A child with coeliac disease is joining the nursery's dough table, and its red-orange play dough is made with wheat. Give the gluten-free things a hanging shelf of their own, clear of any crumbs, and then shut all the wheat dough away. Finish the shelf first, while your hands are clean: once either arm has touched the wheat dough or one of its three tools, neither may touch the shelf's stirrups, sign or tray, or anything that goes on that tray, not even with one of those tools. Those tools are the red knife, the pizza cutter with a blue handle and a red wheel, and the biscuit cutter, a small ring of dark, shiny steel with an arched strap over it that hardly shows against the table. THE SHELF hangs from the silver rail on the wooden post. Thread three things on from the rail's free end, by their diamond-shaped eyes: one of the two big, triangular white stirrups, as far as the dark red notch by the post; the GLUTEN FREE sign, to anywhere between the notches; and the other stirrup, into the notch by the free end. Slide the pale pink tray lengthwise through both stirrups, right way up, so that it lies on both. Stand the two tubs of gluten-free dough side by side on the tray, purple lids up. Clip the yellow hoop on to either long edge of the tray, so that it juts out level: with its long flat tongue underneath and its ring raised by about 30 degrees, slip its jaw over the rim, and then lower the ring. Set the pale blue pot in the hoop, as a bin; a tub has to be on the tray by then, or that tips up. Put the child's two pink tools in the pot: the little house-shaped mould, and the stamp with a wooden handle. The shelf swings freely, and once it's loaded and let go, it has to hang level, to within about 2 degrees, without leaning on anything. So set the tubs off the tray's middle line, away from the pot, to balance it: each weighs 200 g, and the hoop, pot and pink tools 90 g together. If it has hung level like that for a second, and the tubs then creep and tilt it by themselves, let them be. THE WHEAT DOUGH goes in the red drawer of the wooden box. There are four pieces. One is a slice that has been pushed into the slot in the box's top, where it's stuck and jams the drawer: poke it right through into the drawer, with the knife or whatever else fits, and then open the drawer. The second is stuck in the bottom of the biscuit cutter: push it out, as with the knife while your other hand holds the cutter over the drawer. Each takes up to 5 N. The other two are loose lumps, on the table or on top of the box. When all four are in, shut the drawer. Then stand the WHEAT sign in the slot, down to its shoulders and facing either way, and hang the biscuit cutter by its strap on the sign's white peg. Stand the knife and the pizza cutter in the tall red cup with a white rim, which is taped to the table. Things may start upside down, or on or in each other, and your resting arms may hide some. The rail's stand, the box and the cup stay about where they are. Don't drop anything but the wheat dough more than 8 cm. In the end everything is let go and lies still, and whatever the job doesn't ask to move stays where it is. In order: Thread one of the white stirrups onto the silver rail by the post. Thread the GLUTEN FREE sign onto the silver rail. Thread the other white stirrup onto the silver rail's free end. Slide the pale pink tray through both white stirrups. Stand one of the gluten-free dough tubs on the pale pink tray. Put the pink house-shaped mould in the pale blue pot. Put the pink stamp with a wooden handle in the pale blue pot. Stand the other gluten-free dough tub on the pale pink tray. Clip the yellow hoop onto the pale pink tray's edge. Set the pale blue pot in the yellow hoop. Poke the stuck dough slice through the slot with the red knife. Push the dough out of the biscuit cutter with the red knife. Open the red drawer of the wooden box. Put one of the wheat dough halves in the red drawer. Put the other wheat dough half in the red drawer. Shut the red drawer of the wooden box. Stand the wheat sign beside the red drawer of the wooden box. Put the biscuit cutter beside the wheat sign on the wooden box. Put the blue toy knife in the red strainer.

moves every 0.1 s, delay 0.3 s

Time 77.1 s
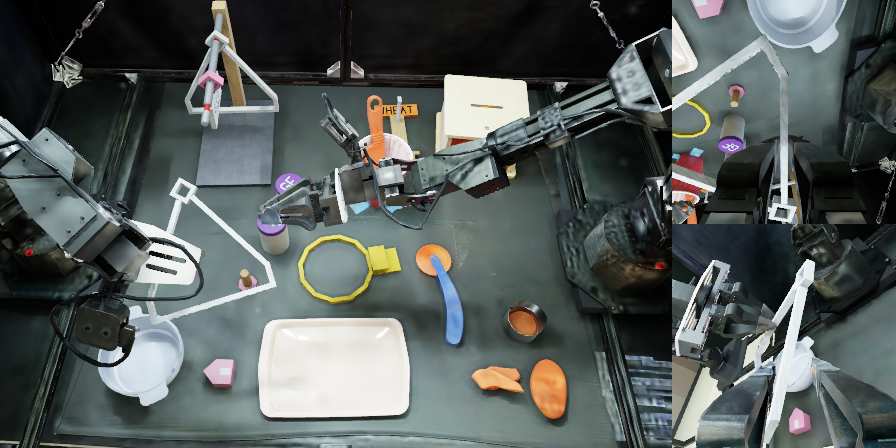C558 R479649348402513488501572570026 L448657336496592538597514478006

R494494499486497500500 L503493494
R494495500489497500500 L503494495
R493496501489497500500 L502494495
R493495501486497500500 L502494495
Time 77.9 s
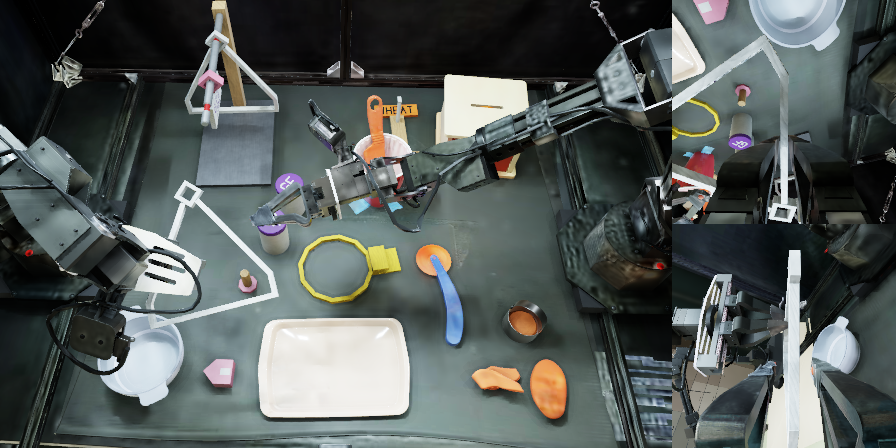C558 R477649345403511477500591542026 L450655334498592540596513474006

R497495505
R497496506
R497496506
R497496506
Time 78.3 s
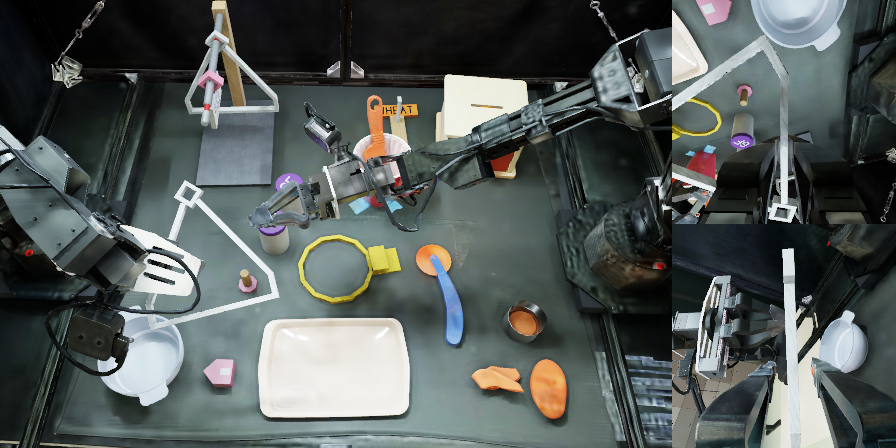C558 R477649345404511475500592540026 L450654334498592540596513474006

R498496504
R499498502
hold
hold
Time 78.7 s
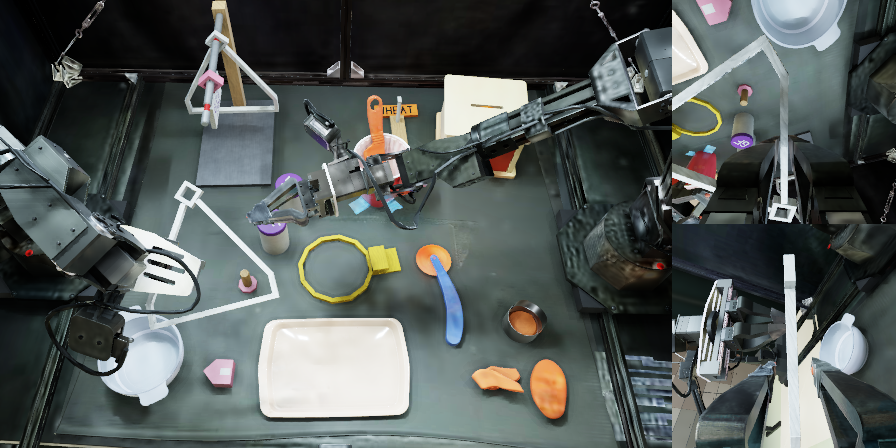C558 R476648346404510476500592540026 L450654334498592540596513474006

hold
hold
R495501499
R490501498
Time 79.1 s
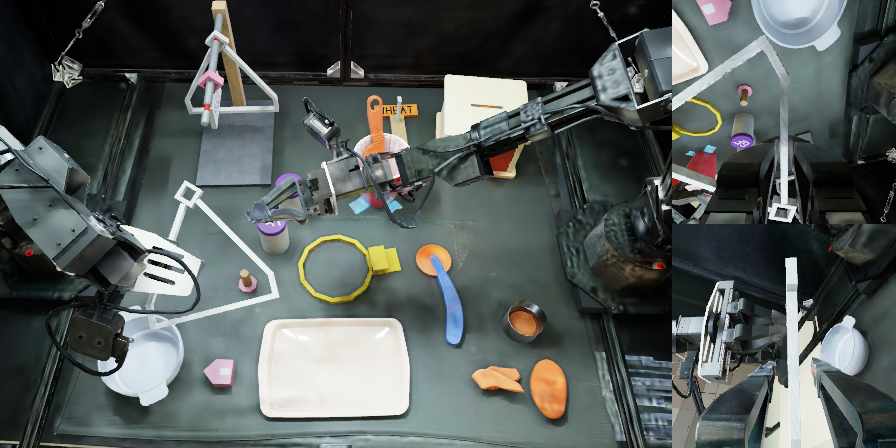C558 R476648346404510476499591540026 L450654334498592539596513474006

R484502495
R482502494
R484501492
R488501491
R490500490
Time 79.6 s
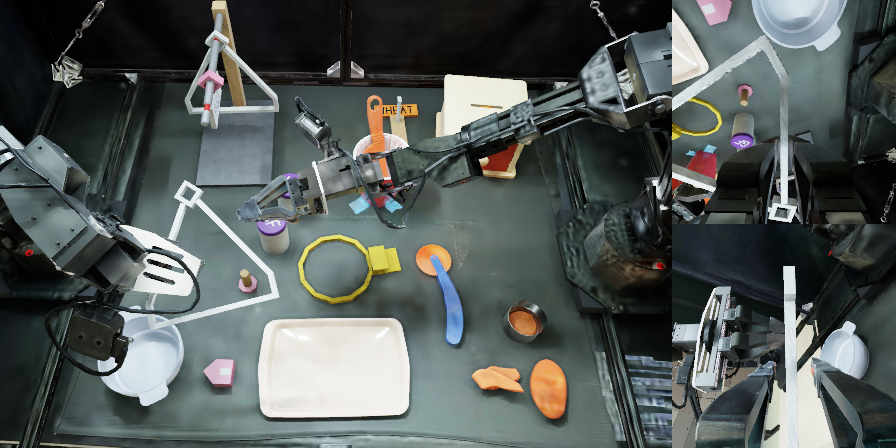C558 R471648347403510477499591541026 L450654334498592539596513474006

R492499491
R492499492
R493500492500499501500
R494500492
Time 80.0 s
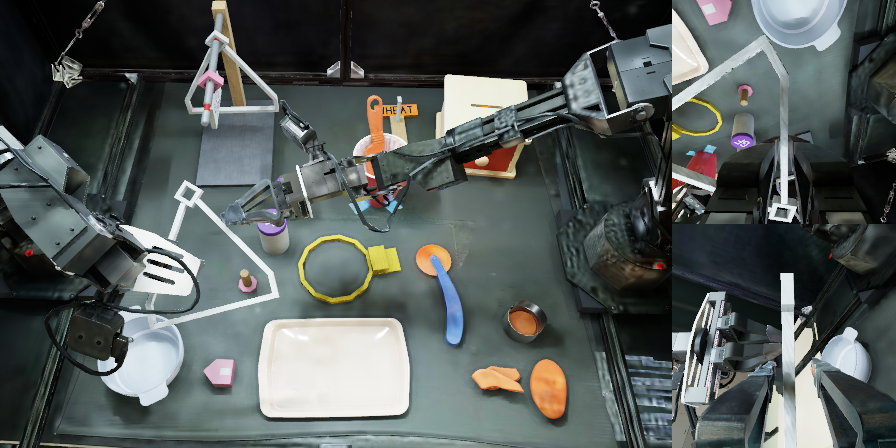C558 R467649346403510477499591541026 L450654334499592539596513474006

R495498492
R495498492
R497498493
R499499492
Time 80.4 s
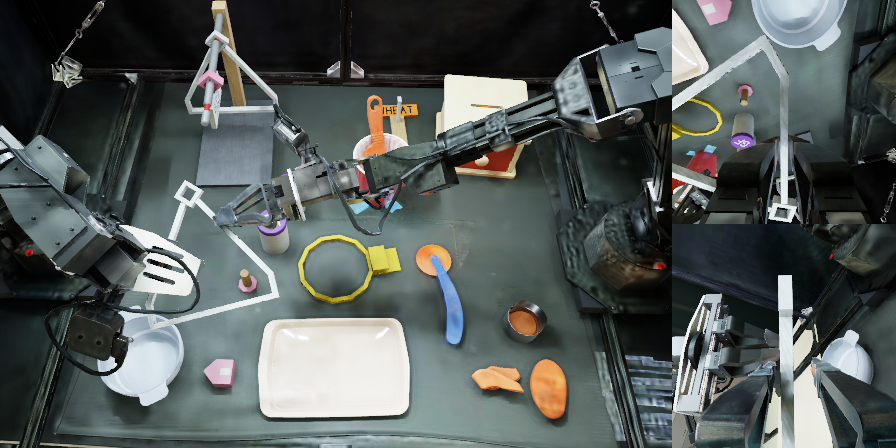C558 R465649345403509477499591541026 L450654334499592539596513474006

R500498493
R500497493
R500498494
R501498494
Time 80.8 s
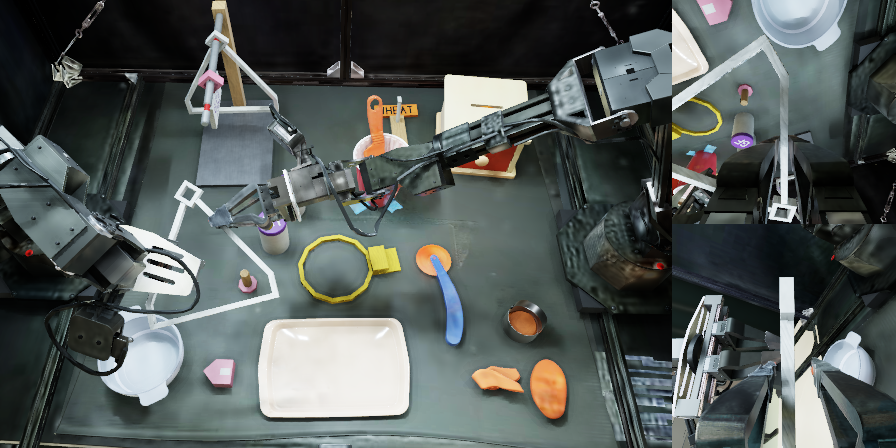C558 R464649345403509477499591541026 L450654334499592539596513474006

R501498495
R500498497
hold
hold
hold
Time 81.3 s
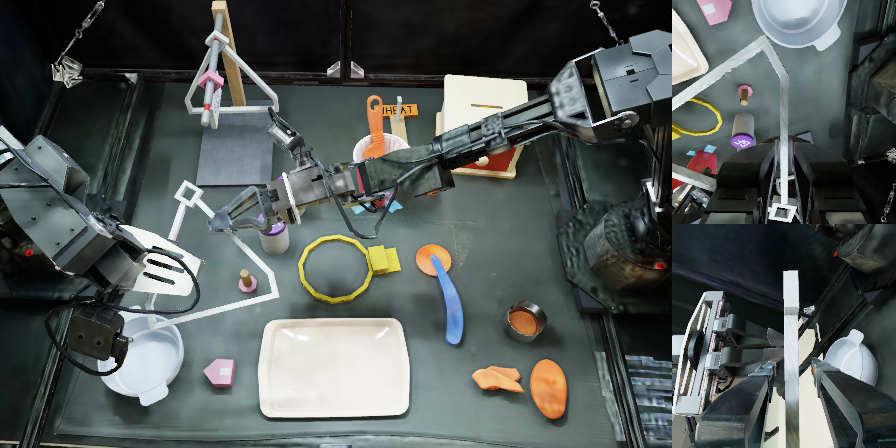C558 R464649343403509476499591541026 L450654334499592539596513474006

R500499500500500500474
R500499500500500500474
R500499500500500500487
R501499500500500500492
R501499499500500500492
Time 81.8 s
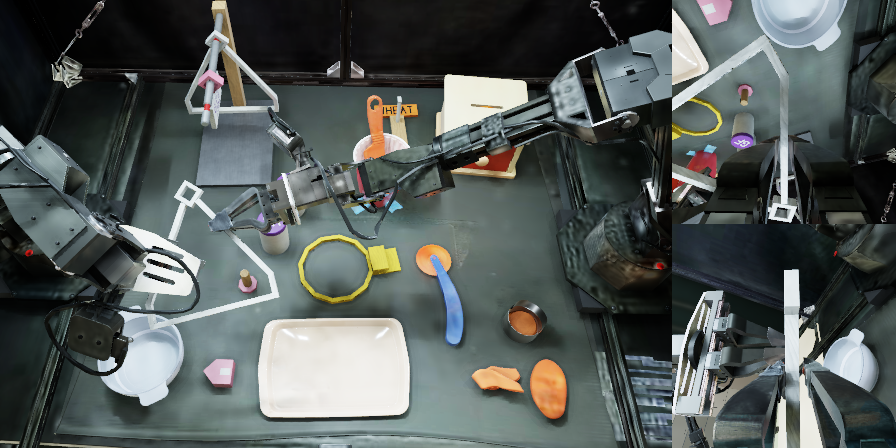C558 R464649343403509476499591541009 L450654334499592539596513474006

R500498499500500500492
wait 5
L500500501500500500524
L500500500500500500524
L500500500500500500517
hold
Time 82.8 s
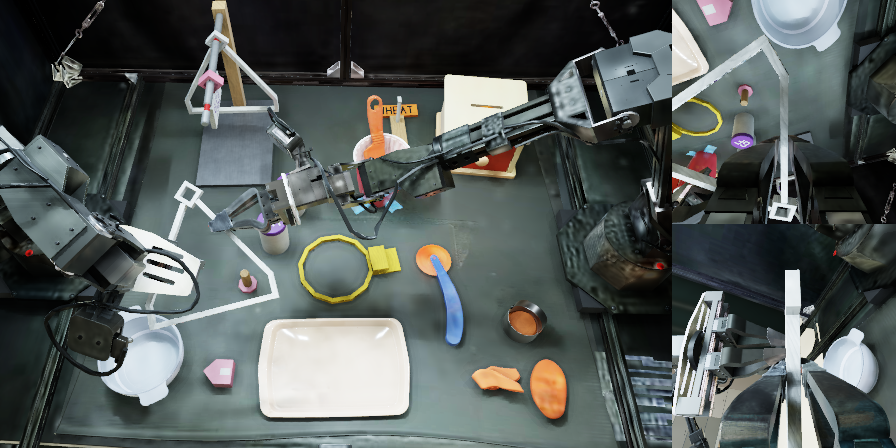C558 R464649343403510476499591541009 L450654334499592539596513474012

hold
hold
hold
hold
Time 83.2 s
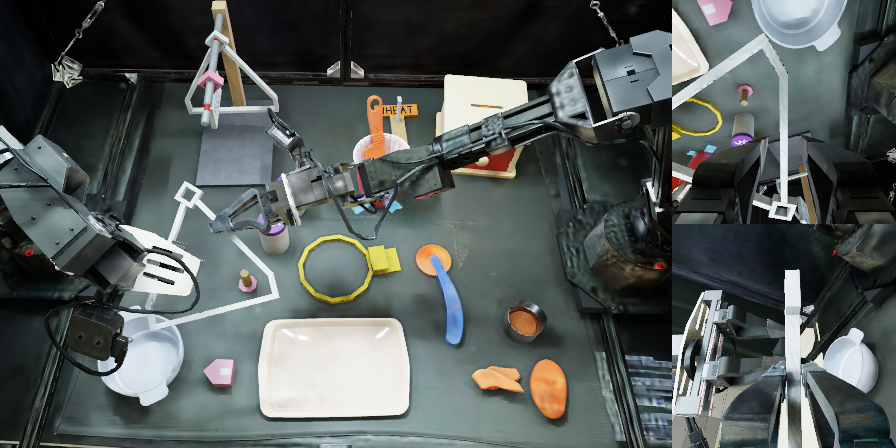C558 R464649343403510476499591541009 L450654334499592539596513474028

hold
L500495498
L500491496
L500481492
L500474488
R500499503501500501493 L502479486500497500500
R499498504503500502493 L505489485499494499500
R498495510507501504493 L511509483497492497500
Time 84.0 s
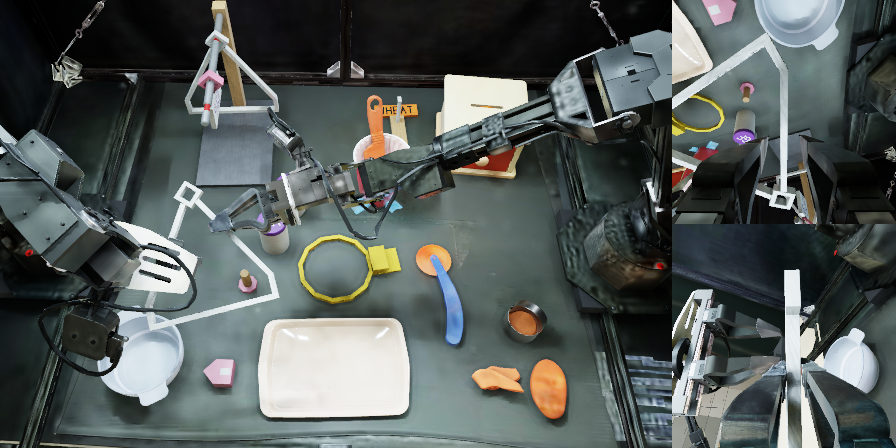C558 R464649343403510476499591541009 L450648332499592539596512474028

R497491514511502506493 L517524482496491495500
R497490517511503507493 L518529483496492494500
R496488519510503507493 L518531485495494494500
R496488519511503507493 L518535487495495495500
